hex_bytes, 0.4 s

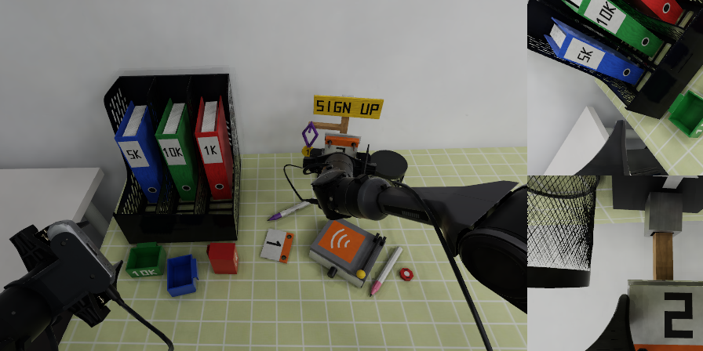R 151 482 486, 25 45 86, -97 6 25, 71. L -261 381 211, 2 54 84, 52 71 -47, 69. Camera 591, -3 74 67, 100 5 0

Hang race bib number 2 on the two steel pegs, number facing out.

8018018007F17E47FE2D28008008008008008004F3
